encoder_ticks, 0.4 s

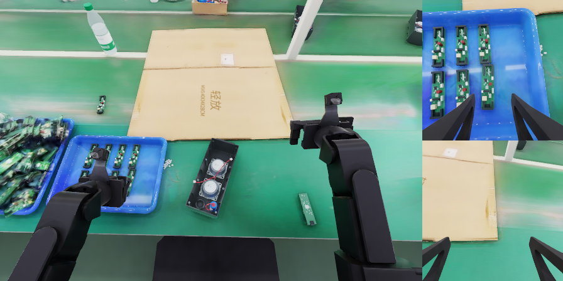R joints 5 9 -2 -111 -3 1 50, 527 -257 162, 84 -5 -55, 1 -99 11, 99. L joints -25 -21 1 118 19 4 -57, 382 281 84, 57 -4 -82, -8 -100 -1, 46. Torso joints 32. Base. Camera 219 25 598, 50 0 -87, 0 -100 0
2104,2151,2022,781,2011,2064,2616,99,1769,1804,2058,3385,2268,2099,1402,46,32,0,0,2048

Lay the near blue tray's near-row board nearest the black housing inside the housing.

2104,2151,2022,781,2011,2064,2616,99,1765,1804,2057,3336,2270,2090,1440,47,32,0,0,2048
